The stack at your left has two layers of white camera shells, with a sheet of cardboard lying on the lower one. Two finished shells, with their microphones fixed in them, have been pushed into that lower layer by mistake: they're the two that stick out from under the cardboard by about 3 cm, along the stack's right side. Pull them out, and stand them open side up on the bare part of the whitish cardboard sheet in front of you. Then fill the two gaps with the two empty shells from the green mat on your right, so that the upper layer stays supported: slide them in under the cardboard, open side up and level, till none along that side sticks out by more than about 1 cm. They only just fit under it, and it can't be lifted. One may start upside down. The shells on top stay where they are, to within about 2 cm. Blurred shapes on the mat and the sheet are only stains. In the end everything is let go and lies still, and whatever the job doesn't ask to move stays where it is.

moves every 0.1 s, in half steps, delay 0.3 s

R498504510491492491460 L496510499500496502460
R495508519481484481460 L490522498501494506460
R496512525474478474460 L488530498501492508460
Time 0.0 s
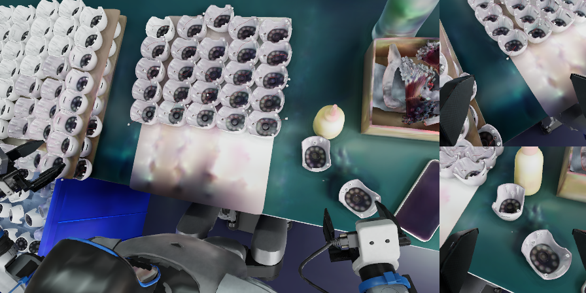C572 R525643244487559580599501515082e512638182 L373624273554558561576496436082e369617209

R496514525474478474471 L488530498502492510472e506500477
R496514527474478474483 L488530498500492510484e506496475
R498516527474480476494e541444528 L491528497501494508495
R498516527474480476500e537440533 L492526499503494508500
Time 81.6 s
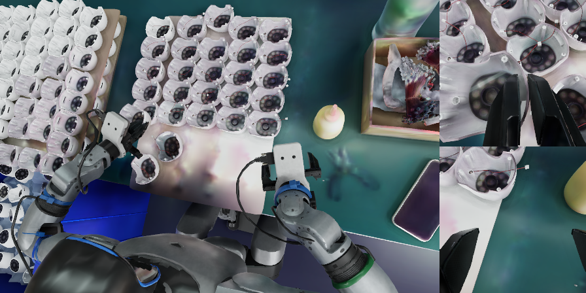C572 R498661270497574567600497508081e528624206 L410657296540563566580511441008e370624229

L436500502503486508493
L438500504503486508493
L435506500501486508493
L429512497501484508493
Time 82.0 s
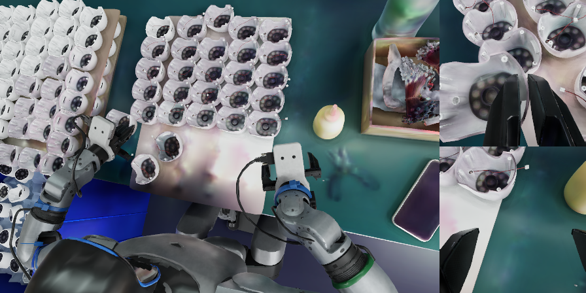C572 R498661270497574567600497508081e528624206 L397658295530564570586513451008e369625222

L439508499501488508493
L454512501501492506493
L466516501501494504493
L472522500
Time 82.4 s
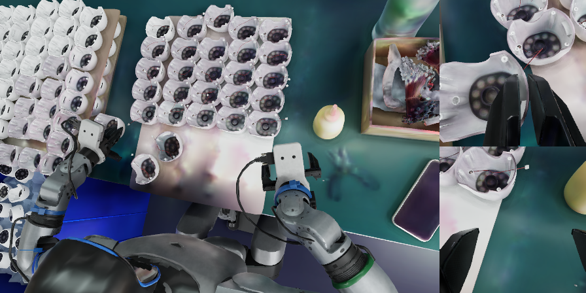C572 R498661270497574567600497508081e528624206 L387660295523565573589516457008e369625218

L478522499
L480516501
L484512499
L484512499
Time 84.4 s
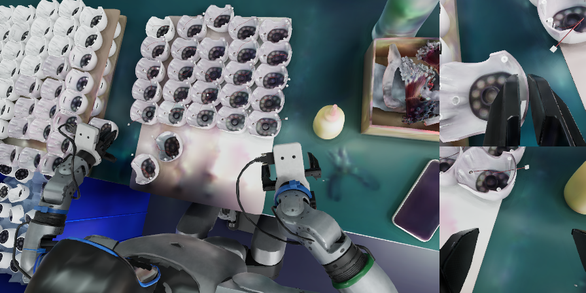C572 R498661270497574567600497508081e528624206 L379666295519565573590518461008e369627217

L502500498485516484493
L499500496482522478493
L499500496482522476493
L497500496485514470493
L494496499488506463493
L492498499493500467493
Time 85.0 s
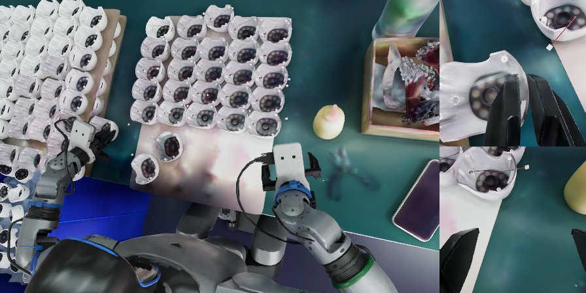C572 R498661270497574567600497508081e528624206 L379666295531569566587508451008e369625220

L490500500494500475493
L486502500496500484493
L480502501497498492493
L480498501
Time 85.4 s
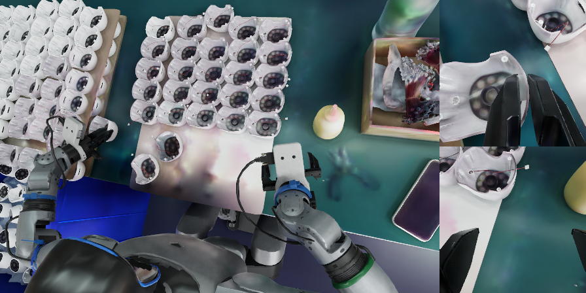C572 R498661270497574567600497508081e528624206 L377666295545566560584491447008e369625224

L482494503
L484496502501500504493
L483500505501500506493
L484504504504500510493
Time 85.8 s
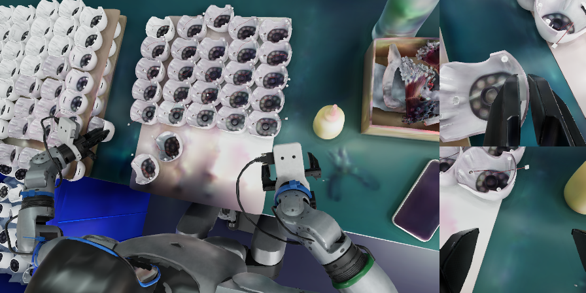C572 R498661270497574567600497508081e528624206 L374666295548564560584486448008e369625225

L484506504504500512493
L490506504504500514493
L490508504504500516493
L497508505507500519493
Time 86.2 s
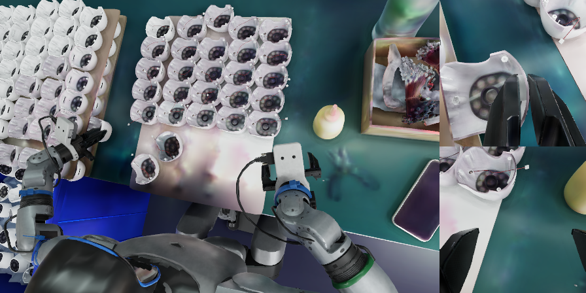C572 R498661270497574567600497508081e528624206 L372666295547566559584488447008e369625226

L501510504507500519493
L501512504507500521493
L501514504507500521493
L496512501507498517493
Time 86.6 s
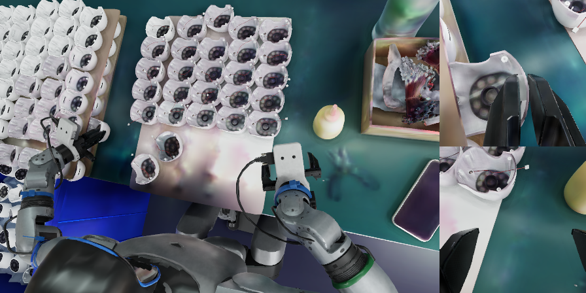C572 R498661270497574567600497508081e528624206 L370668295539569561585499447008e369624225

L491510497506494511493
L488504504503486506493
L486500514502478502493
L486502516500476498493
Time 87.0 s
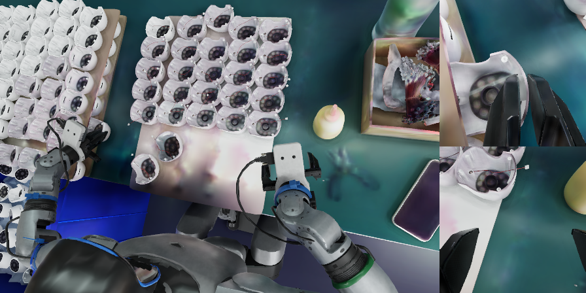C572 R498661270497574567600497508081e528624206 L369670295530571564584511447008e369625223

L490500516499478496493
L492502513499482496493
L495502509499488496493
L497502507499492496493
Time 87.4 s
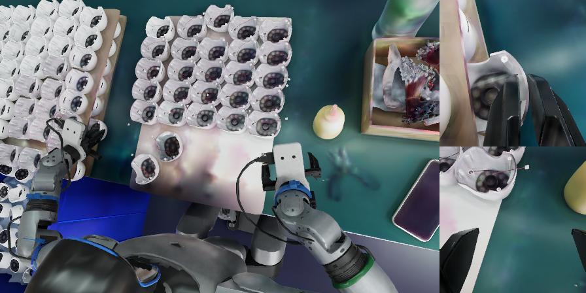C572 R498661270497574567600497508081e528624206 L366670297521571567589515457008e369625223

L493502505500494498493
L491500505500494498493
L491500505500494498493
L495502505
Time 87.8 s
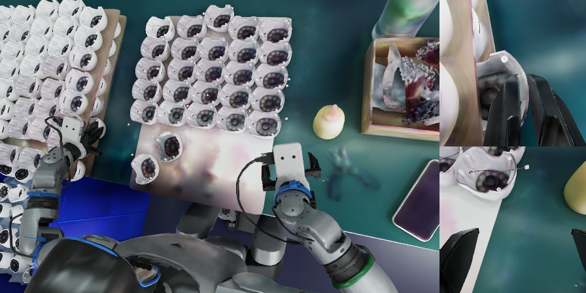C572 R498661270497574567600497508081e528624206 L365670299517571568592514463008e369626224

L498502502
hold
hold
hold
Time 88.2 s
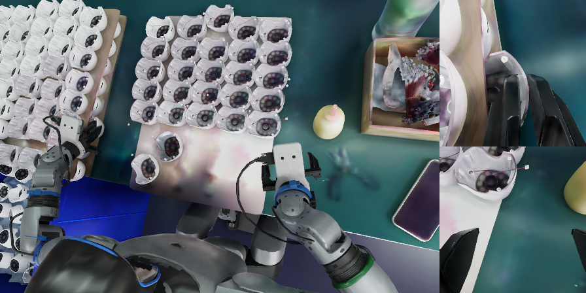C572 R498661270497574567600497508081e528624206 L364670300515571569593514465008e370626225

L500500500500500498514
L500500500500500498507
hold
hold
hold
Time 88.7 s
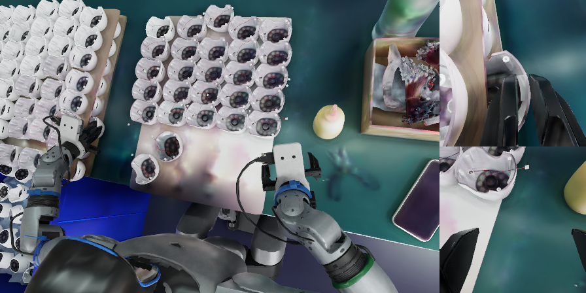C572 R498661270497574567600497508081e528624206 L363670299515571569593514465014e370626225

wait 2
L504486499500496502500
L506474499501492504500
L509470503503484508500
L507472507505480509500
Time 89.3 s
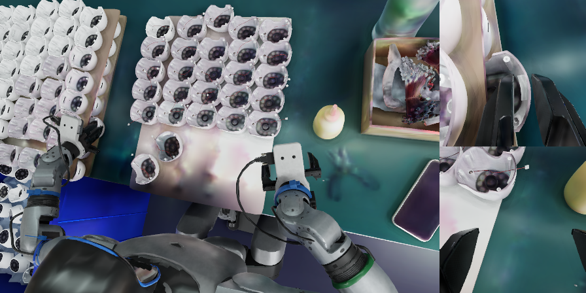C572 R498661270497574567600497508081e528624206 L363670299515571569593513466015e369626225

L507476507505478509500
L505482503504478510500
L510490498504476510500
L514496496504476510500
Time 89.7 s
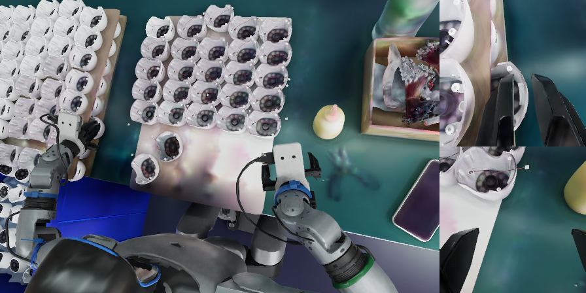C572 R498661270497574567600497508081e528624206 L364665300505570571595519474015e369624224

L515502494504476510500
L515504492504478512500
L513514492502478512500
L511520492502478512500
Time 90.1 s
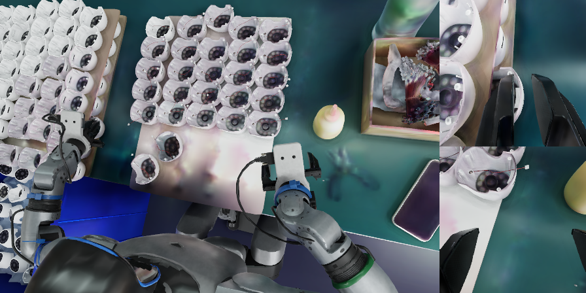C572 R498661270497574567600497508081e528624206 L366662301490567573596526489015e370627225

L509524493502478512500
L511526490500478512500
L505528493499486508500
L499534496499496504500
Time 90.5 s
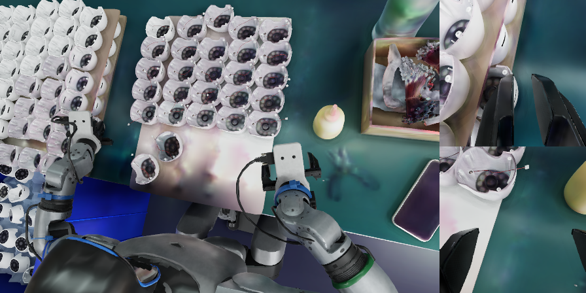C572 R498661270497574567600497508081e528624206 L368664300476564573595532503015e371632226

L484526499
L472512502
L466504505
L463498508
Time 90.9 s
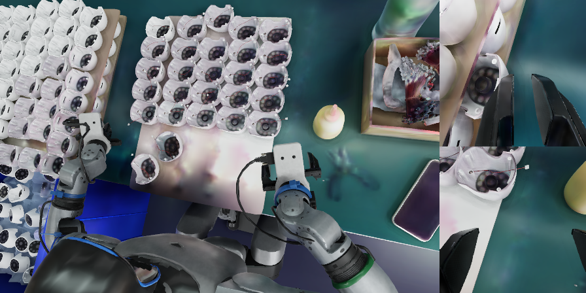C572 R498661270497574567600497508081e528624206 L369668300469563571593535510015e373636227

L461496508
L460498506
L470498505
L478498503
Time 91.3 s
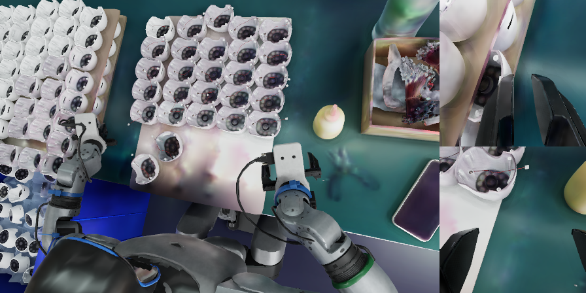C572 R498661270497574567600497508081e528624206 L364670300469564571593535509015e373635227

L488496502
L494496501
L515470494
L536446486
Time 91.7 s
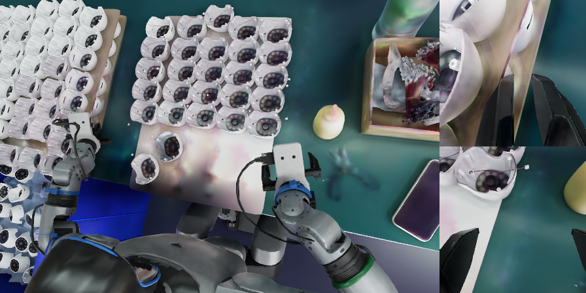C572 R498661270497574567600497508081e528624206 L359670301469564571593534510015e372633227

L543446461501508496500
L537460440502516490500
L524464435504518489500
L523462440510520488500
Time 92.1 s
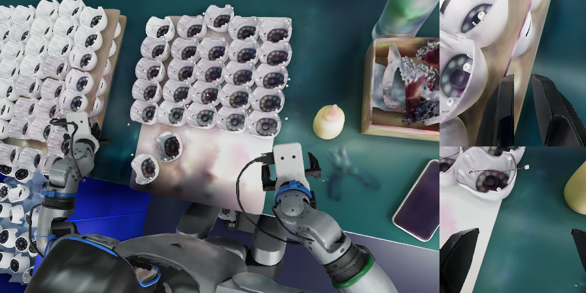C572 R498661270497574567600497508081e528624206 L362665299468563571593536510015e372632225

L518464436510522488500
L513468437511520490500
L507468465512514496500
L503476469508512499500
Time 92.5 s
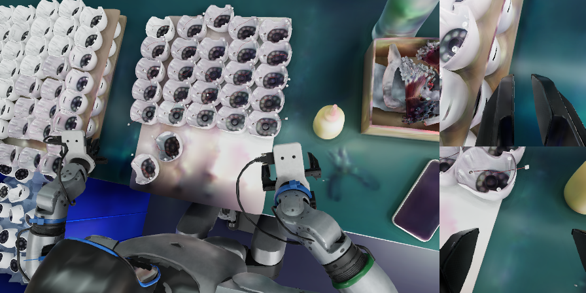C572 R498661270497574567600497508081e528624206 L367662286481566572596527499015e371629212

L503484465504510497500
L500490460502508498500
L501488469504508497500
L500492474504506499500
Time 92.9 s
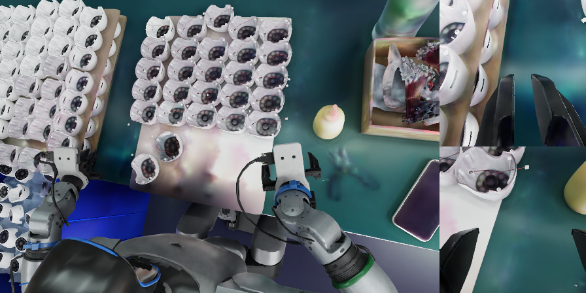C572 R498661270497574567600497508081e528624206 L369658279491564576597523492015e373627201

L499494478502504500500
L497496480
L497498482498502500500
L495500481
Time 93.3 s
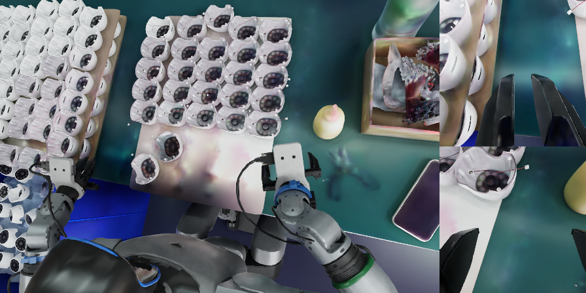C572 R498661270497574567600497508081e528624206 L369656274498563578597519487015e376625195

L495500481500502500500
L495502481
L496502484
L494502487
